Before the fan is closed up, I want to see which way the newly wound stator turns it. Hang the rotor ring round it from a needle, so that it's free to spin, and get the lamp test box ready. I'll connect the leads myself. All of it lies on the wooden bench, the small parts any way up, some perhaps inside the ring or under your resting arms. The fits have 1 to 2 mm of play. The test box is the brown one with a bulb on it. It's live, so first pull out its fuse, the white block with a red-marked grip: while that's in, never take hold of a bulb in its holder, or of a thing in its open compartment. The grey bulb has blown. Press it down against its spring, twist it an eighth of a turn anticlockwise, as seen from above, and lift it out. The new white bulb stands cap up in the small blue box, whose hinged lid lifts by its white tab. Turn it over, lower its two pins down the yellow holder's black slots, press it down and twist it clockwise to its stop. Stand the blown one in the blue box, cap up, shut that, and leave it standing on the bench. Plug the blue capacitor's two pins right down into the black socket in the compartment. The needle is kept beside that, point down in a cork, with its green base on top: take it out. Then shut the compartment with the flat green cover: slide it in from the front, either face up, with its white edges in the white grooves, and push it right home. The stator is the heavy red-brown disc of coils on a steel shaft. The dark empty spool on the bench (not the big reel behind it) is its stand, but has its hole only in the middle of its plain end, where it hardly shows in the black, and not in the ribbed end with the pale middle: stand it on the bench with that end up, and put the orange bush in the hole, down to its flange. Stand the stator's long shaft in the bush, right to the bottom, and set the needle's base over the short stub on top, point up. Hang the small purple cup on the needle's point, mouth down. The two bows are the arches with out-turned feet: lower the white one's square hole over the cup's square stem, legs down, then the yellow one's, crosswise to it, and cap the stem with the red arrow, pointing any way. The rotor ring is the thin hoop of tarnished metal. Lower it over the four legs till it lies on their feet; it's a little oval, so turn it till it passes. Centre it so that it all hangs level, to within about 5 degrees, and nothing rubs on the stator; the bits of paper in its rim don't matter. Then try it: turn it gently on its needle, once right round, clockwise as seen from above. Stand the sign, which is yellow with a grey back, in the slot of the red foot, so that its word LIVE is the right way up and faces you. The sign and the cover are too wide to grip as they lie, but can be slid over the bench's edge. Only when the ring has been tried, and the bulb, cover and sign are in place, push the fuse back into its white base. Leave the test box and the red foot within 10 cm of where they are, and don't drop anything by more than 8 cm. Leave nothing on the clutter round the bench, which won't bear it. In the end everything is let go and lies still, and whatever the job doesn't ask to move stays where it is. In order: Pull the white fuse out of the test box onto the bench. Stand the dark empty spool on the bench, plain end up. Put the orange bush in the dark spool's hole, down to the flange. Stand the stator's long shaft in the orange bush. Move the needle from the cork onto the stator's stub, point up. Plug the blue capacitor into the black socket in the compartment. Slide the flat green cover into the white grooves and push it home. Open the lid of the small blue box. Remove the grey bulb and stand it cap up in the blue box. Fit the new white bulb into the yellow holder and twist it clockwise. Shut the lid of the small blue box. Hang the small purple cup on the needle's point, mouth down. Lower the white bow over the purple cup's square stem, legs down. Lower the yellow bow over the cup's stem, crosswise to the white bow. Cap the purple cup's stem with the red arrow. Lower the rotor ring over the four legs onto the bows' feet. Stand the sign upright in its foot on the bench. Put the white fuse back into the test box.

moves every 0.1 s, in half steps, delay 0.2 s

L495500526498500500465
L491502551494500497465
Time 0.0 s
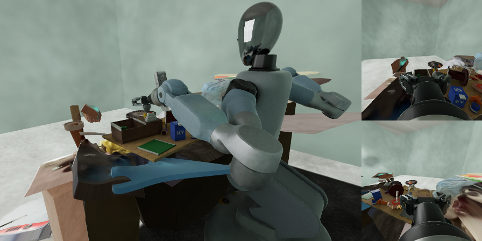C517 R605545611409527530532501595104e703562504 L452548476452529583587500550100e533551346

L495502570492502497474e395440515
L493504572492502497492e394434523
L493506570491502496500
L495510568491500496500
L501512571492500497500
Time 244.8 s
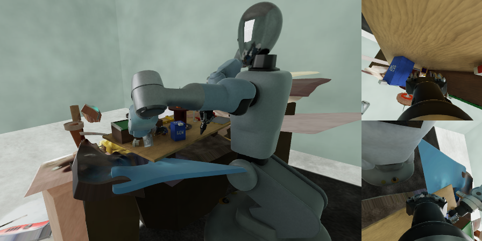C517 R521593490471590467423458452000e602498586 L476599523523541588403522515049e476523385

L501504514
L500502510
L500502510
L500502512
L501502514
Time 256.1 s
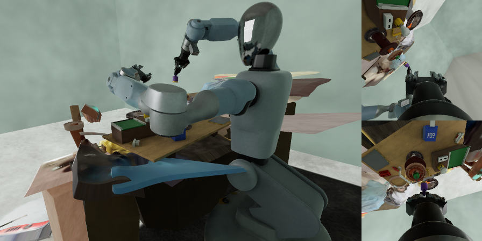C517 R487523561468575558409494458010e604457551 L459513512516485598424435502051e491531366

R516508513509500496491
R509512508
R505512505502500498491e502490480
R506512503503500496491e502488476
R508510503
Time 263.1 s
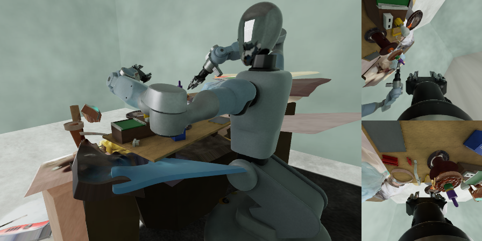C517 R512553586446570547435501424043e644477571 L459513512516485598424435502051e491531366

R514562523500490498500
R513556517500492498500
R510546514500494498500
R506530509
R507526507500498498500
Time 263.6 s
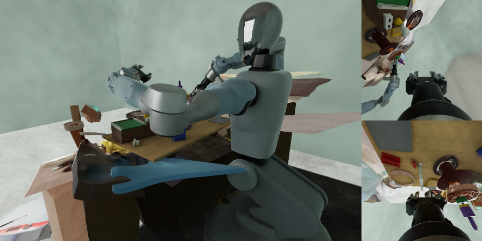C517 R515565591443570543442502419043e649486577 L459513512516485598424435502051e491531366

R505522507
R505524505500496498500
R503518505
R503516505
R503514505
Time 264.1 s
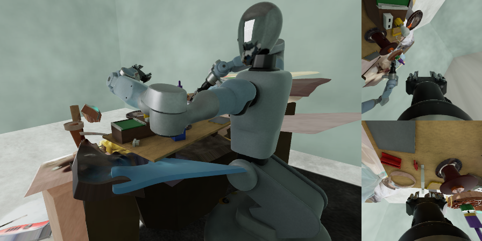C517 R515570592442570542444503417043e649488578 L459513512516485598424435502051e491531366

R503512505500498500500e507516507
R503512505e507516507
R502512502
R500508500
R502504500
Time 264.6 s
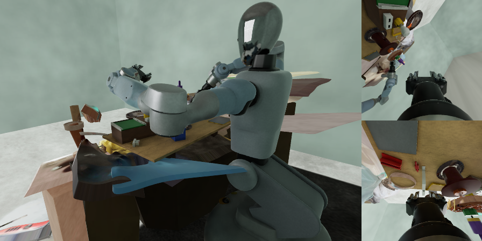C517 R516572593442570541445504417043e650490579 L459513512516485598424435502051e491531366

hold
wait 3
R493510507
R484520511
R477530516
R477530516
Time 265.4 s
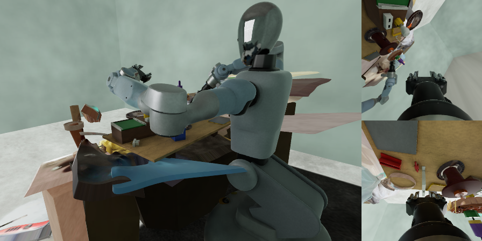C517 R515575594442570541445503417043e648491580 L459513512516485598424435502051e491531366

R481526515500498500500
R483520513
R486516512
R488512510
R488508508
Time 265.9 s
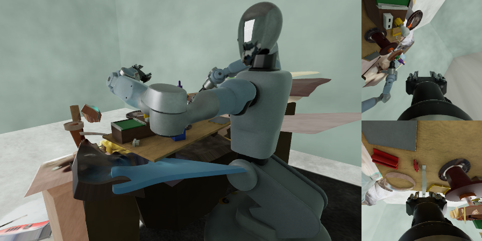C517 R510581597441570541446503416043e642491582 L459513512516485598424435502051e491531366

R493506507
R493506505
R493506505
R491506504
R491506504
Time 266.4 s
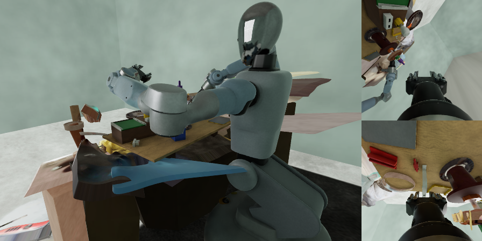C517 R508583598442570541446503416043e639491583 L459513512516485598424435502051e491531366

R493504505
R497500504
R498498502500500500460
R498498502500500500460
R498498502500500500468
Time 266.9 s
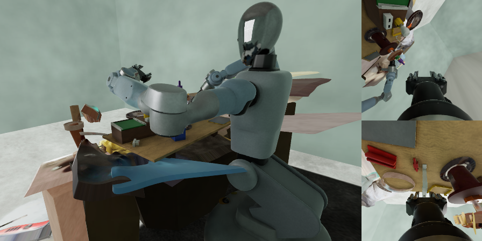C517 R508584599442570541446503416025e638491583 L459513512516485598424435502051e491531366

R498498500500500500484
R498498500500500500483
R498500500500500500483
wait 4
R500484500
R500468500
R498444502
R498434502499496504490
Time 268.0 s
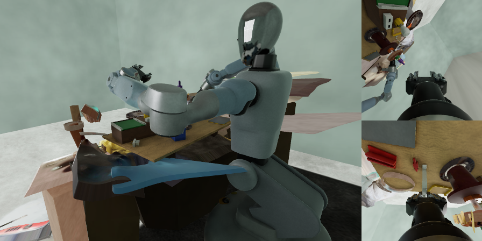C517 R507580598442571540446503416018e640490582 L459513512516485598424435502051e491531366

R491424494499482508490
R490422490496472511490
R489416482494468511490
R488412475492466511490
R484404466496466511490
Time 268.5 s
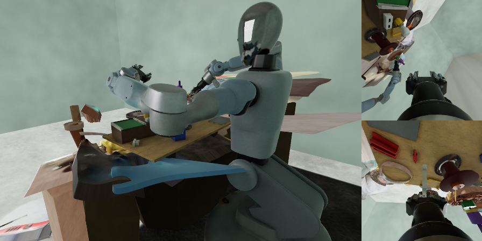C517 R506562592430568522466496406018e649491580 L459513512516485598424435502051e491531366

R487402463498466512490
R486402453504464509490
R488406455509466508490e500460478
R490420455513466505490e491446472
R496434467518470501490
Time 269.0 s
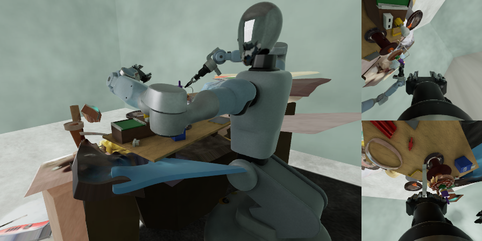C517 R504540580422563499497495400018e653490577 L459513512516485598424435502051e491531366

R494448464517470497490
R492454456513466494490e467442471
R492466458507472493490e461438466
R495480473503482492490
R498488479501486494490
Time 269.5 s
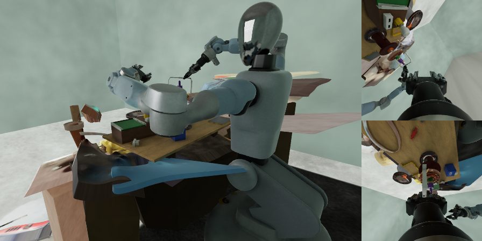C517 R504528568427566484527506404018e647478571 L459513512516485598424435502051e491531366

R495490481499488496490
R495492483499490496490e476464473
R498502489500494498490e479462470
R500508498502498498490
R503512496498498498490
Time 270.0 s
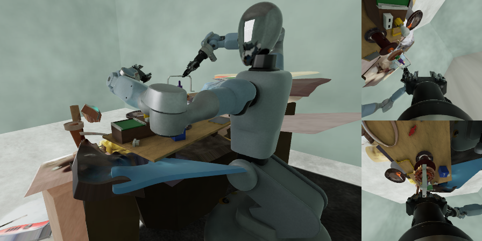C517 R503526562431569476537505407018e641471567 L459513512516485598424435502051e491531366

R502510490498496498490
R499512492500496498490e486484487
R499510494500496498490e485480483
R503508496
hold
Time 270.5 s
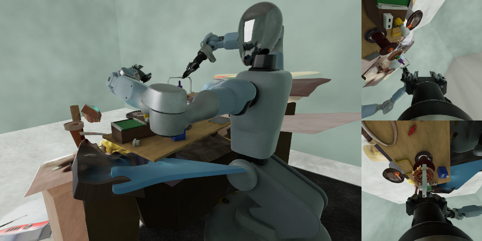C517 R504529560433570474540504408018e639468565 L459513512516485598424435502051e491531366

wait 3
R500504502
R500506502
R500510502500500498490
R500514502e491490492
R500512502e492488490
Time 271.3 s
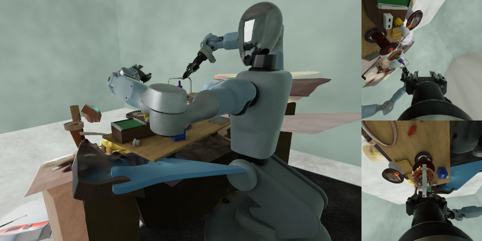C517 R504530560433570474540504408018e638466563 L459513512516485598424435502051e491531366

R502510500
R502510498
R502508498
R500508500
R500510500
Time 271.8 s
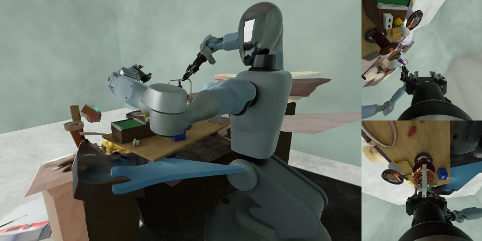C517 R504532561434570474540504408018e637465563 L459513512516485598424435502051e491531366

R502510500
R502510500
R500512502e494496497
R500512500e494496497
R502512500
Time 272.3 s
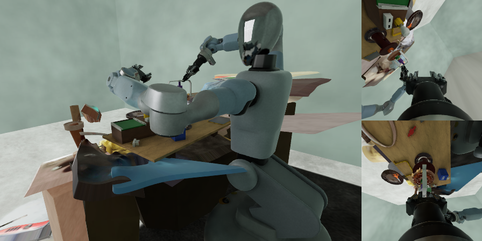C517 R504534561434570474540504408018e636466563 L459513512516485598424435502051e491531366

R500512500
R500514500
R502512500
R502510500
R502512500
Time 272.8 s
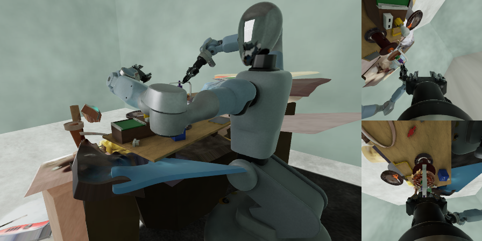C517 R504536560434570474540504408018e636466563 L459513512516485598424435502051e491531366

R502516500
R502512500
R502512502
R500512502
R502510500
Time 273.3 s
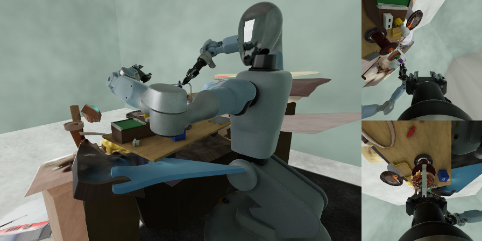C517 R504538560434570474540504408018e636466563 L459513512516485598424435502051e491531366

R502506500
hold
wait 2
R500502502500502498527
R500502500500502498527
R500500500500500500523
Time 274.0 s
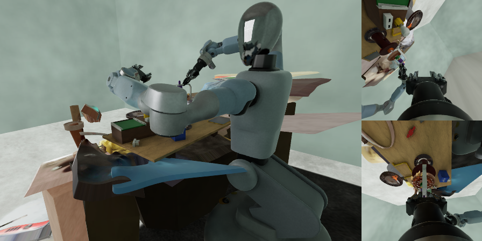C517 R504540561434571474539503408020e636466564 L459513512516485598424435502051e491531366

R500500500500500500508
hold
hold
hold
hold
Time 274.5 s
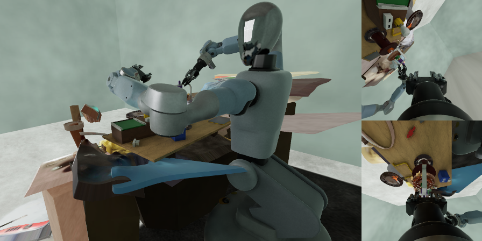C517 R504539561434571475539503408044e638466563 L459513512516485598424435502051e491531366

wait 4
R511488504
R523474510
R534458516
R540450524
R528470546504500499470
R512494565507500495470
R497520571510502492478
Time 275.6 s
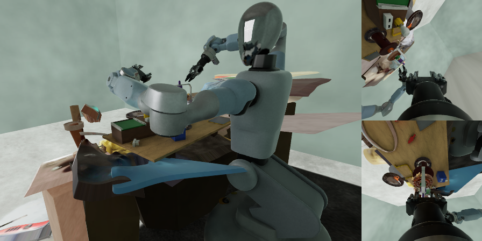C517 R512532567436572475540504408028e639466562 L459513512516485598424435502051e491531366

R486532566510502492494
R483536560508500491500
R479546549507500493500
R471556535509498494500
R471560525509496494500
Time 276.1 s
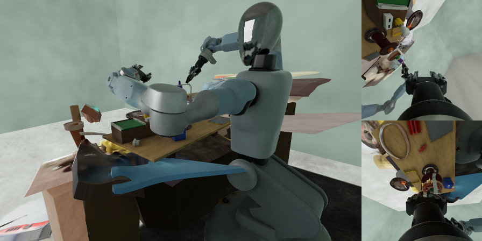C517 R509540581440578481540509409014e631466564 L459513512516485598424435502051e491531366

R468558517507494493500
R466560510507492493500
R464560506507490493500
R464560506505488493500
R466562510506486491500
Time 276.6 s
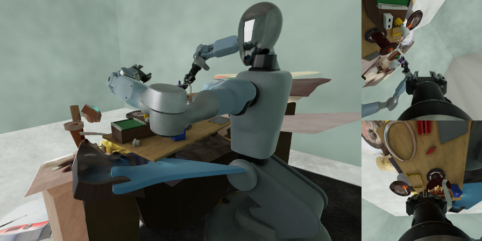C517 R501556585446583484546513412014e617468567 L459513512516485598424435502051e491531366

R468562510506486491500
R472564511506486491500
R475566512502486490500
R477566512500488490500
R481564515499492492500
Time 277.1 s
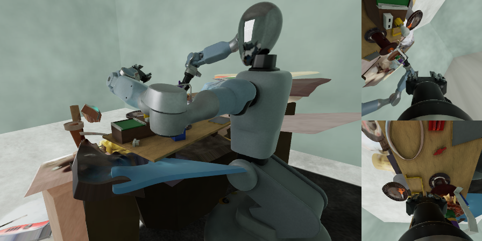C517 R494574587457588480559511420014e599475571 L459513512516485598424435502051e491531366

R486558512499492494500
R490550510499494494500
R490540508499496496500
R493526505
R495522503498498498500
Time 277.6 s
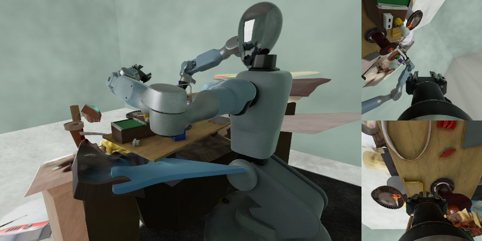C517 R491587589463590477564507423014e588483573 L459513512516485598424435502051e491531366

R495520503
R497520504498498498500
R497516504
R498512502500498498500
R498510502e500518512
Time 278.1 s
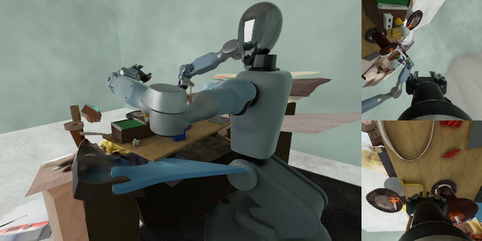C517 R491591590465590476565505424014e585487574 L459513512516485598424435502051e491531366

R498510502498498500500e502520513
R498510500
R498510502
R498506502
hold
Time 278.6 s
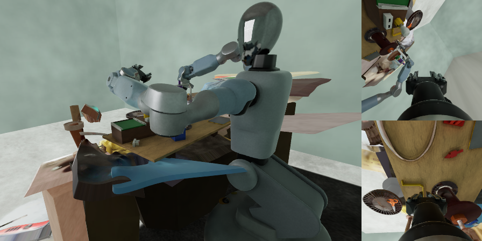C517 R490594590466591475566504425014e584490575 L459513512516485598424435502051e491531366

hold
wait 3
R497512495500498498500
R493524493
R490536488
R490536490
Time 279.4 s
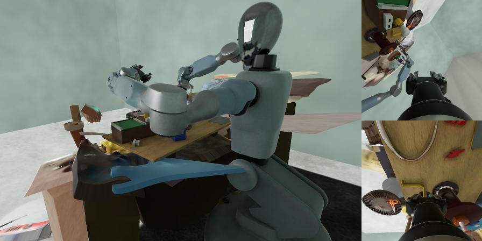C517 R489596589466591475566504425014e583492576 L459513512516485598424435502051e491531366

R490532488
R492526490
R493520495e500518510
R495516495e502516511
R496512497
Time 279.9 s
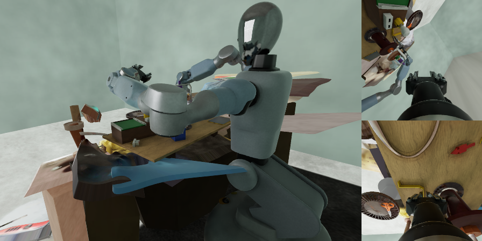C517 R487604587467591475567504426014e580495576 L459513512516485598424435502051e491531366

R500508498
R500510500
R498510498
R499512496
R496510497
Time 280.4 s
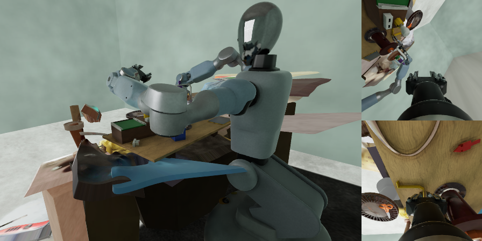C517 R486606587466591475566504425014e580498577 L459513512516485598424435502051e491531366

R498508498
Re505508507
R500502500500498500486e507506507
R502500500500500500486
R502500500500500500493
